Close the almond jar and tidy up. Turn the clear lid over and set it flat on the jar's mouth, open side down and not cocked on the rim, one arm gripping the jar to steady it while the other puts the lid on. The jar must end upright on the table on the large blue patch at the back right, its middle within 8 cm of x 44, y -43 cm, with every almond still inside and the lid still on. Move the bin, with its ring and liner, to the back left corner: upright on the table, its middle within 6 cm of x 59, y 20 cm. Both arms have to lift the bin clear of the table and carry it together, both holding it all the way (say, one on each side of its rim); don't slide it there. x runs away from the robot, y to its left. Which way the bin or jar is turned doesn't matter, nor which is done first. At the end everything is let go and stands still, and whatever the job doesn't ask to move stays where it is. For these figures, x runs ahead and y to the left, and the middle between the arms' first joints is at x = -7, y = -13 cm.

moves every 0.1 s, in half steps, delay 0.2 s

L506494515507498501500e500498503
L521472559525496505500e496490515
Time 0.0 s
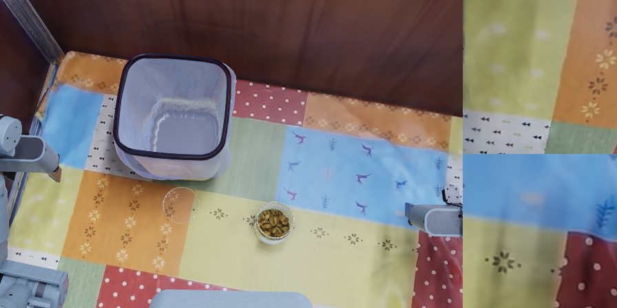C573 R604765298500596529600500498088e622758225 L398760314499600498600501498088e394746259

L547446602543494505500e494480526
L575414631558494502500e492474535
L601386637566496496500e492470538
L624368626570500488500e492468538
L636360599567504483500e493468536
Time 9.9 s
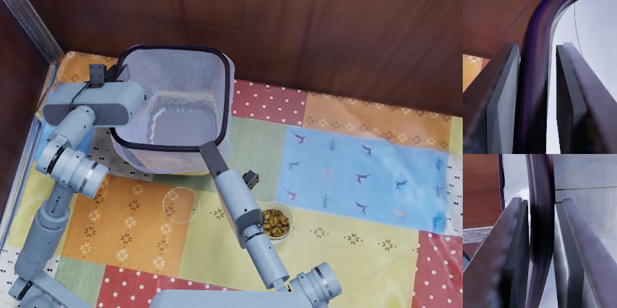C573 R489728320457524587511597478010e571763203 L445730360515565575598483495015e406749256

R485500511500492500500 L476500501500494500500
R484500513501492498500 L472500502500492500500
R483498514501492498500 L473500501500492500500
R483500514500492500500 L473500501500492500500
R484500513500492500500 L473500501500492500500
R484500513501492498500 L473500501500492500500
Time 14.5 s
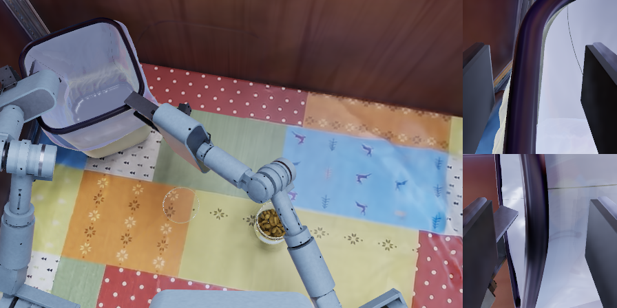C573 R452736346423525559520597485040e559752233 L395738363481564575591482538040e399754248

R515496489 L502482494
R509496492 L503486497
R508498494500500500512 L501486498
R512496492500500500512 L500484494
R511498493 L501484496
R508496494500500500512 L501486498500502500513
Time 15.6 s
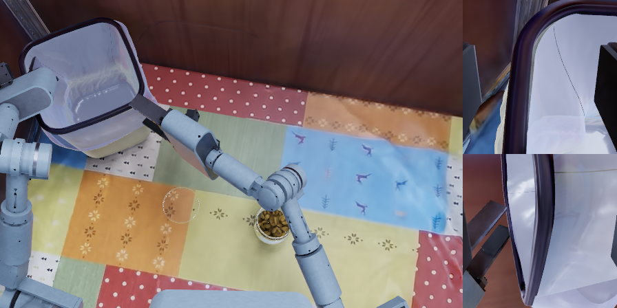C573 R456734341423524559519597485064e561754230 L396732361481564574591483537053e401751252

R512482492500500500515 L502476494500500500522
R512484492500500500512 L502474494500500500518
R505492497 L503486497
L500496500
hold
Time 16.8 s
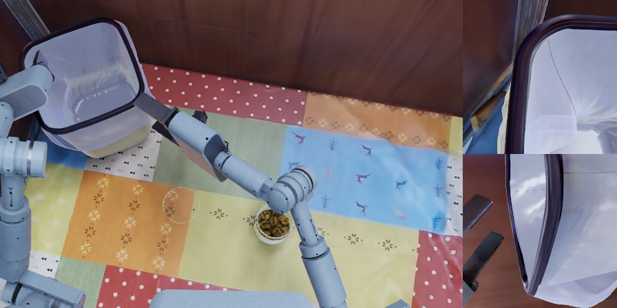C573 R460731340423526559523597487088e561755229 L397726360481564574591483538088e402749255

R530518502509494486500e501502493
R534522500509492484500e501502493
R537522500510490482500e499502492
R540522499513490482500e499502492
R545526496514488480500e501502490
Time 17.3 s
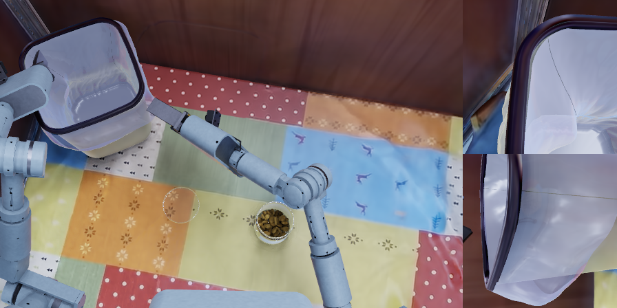C573 R468736340424532556537593497088e561755228 L397726360481564574591483538088e402749255

R548528493512486479500e501502490
R549528492512486479500e502502491
R552530488515484479500e502504488
R554532485518482479500e502504488
R557532482517480480500e502502488
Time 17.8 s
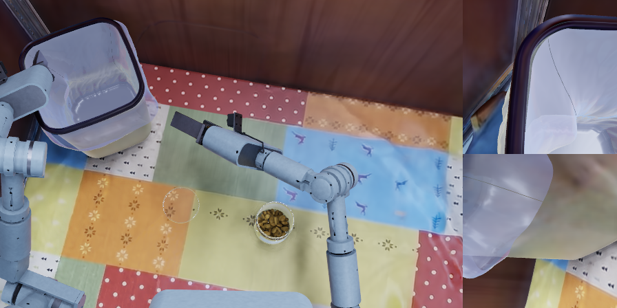C573 R480744338424541550554583516088e561756225 L397726360481564574591483538088e402749255

R556532480517478480500e501502490
R558532478517478480500e501502490
R559530474518478481500e502502488
R558530468520476483500e503504487
R558530465519474484500e503504490
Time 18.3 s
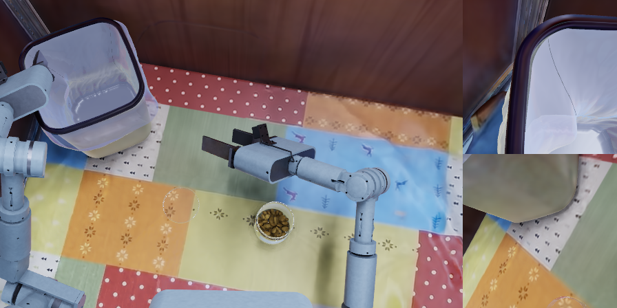C573 R495753332423548541563565542088e562756222 L397726360481564574591483538088e402749255

R559528464517474486500e503502490
R558528462519474487500e503502490
R555526460520474488500e503504487
R554524457520474488500e503504487
R553522456519474490500e503502487
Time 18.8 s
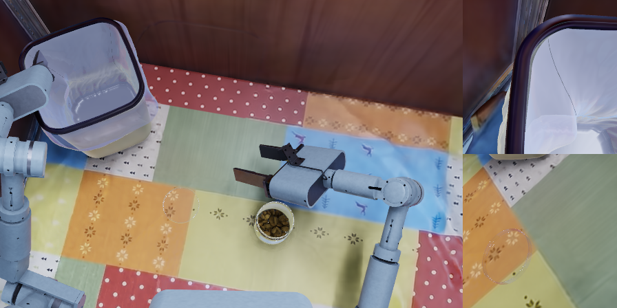C573 R511761321421553530557545569088e562757220 L397726360481564574591483538088e402749255

R550520456519476493500e505502488
R547518456519476495500e503502487
R544516454518476494500e503502490
R543514455517478496500e503502490
R540512458517478499500e503502490
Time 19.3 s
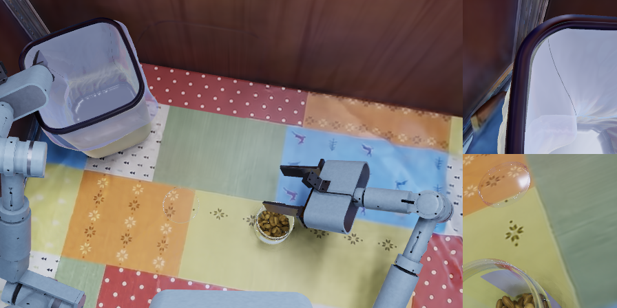C573 R524766308419555520539526588088e563758216 L397726360481564574591483538088e402749255

R536510460517480499500e503502490
R532508462515484497500e503502490
R530508465514484499500e502502491
R527506468513486500500e502502494
R523504472510488501500e502502494
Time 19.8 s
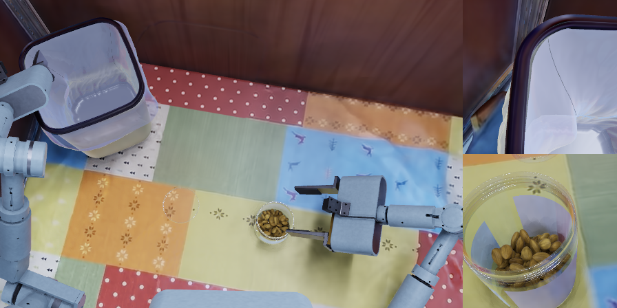C573 R534769297417554512521510597088e564759214 L397726360481564574591483538088e402749255

R518504476508490499500e504502495
R513504482508492499500e501502496
R510502485506494500500e501500498
R506500492e500500500
Re502500501
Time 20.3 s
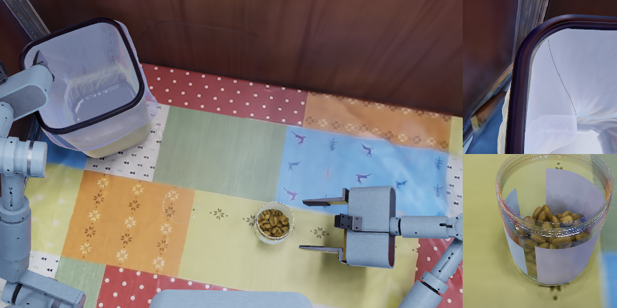C573 R539770290416553509510500599088e565759213 L397726360481564574591483538088e402749255

hold
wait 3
L512500502499504502500e500500500
L539496507498518506500e496496505
L576494512498538512500e491494511
L610494509496554517500e487490515
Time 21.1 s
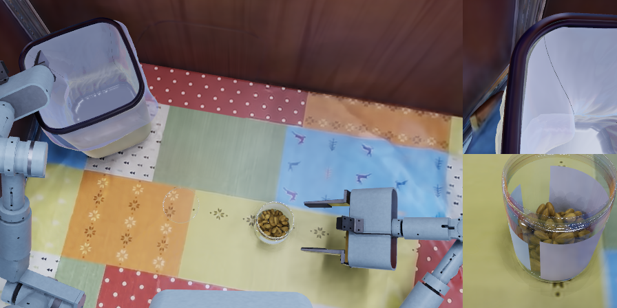C573 R540770289416553508510500600088e565759213 L399726360483565575593484534088e402749256

L633494500496566523500e485484521
L653494485498578527500e481482523
L665500466498586530500e480480527
L667504444501590530500e480478527
L659512422501590530500e480476527
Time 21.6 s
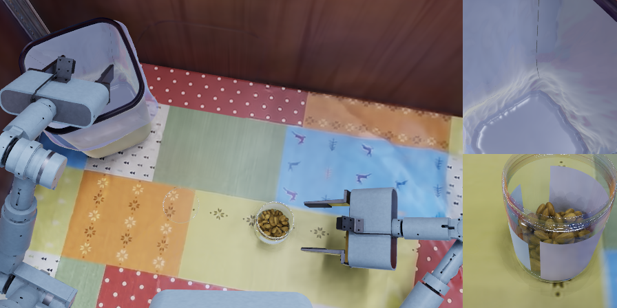C573 R540770289416553508510500600088e565759213 L434725359517567572596505473088e398746260

L642520405504590529500e481476526
L624522396505588525500e481478523
L601524392503580524500e484478523
L576524397505570519500e486480520
L556520409503558513500e486484514
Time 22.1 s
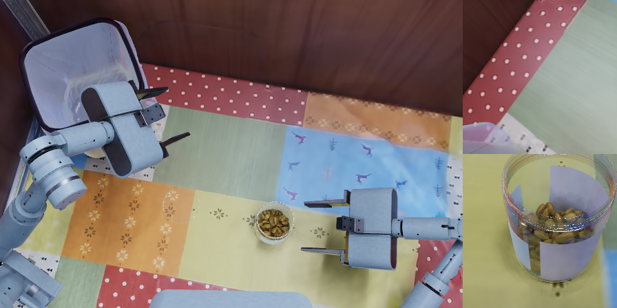C573 R540770289416553508510500600088e565759213 L474729334551575543537526411088e393740267

L535516430501542508500e489488509
L517510462500524506500e495494506
L506504487500508503500e497498503
hold
hold
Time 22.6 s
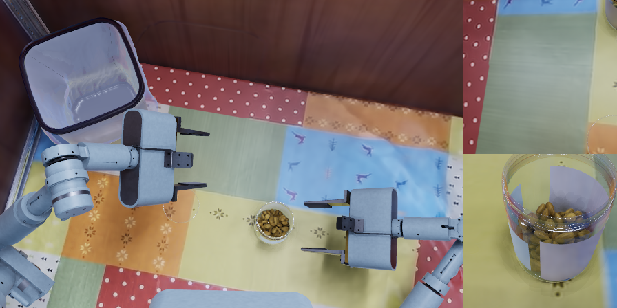C573 R540770289416553508510500600088e565759213 L486733316557579522495530405088e391737270

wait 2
L503506497498502496500e498508493
L506526487492506491500e495526472
L511550475484510484500e491546448
L514568468479514475500e485562422
L509582461477512465500e480572397
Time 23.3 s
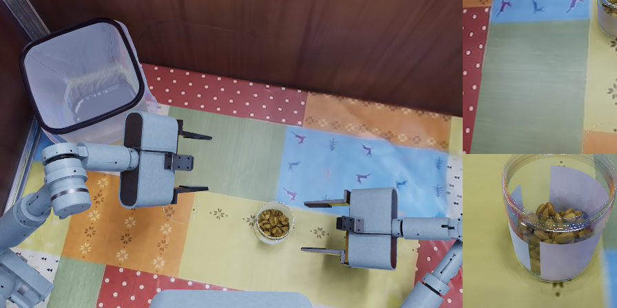C573 R540770289416553508510500600088e565759213 L487737314562577517493527404088e390740265

L501588462475506458500e478576371
L487592466478498455500e479570357
L471592473482488453500e477558344
L451596480484478457500e477544337
L432600487486468464500e480528340
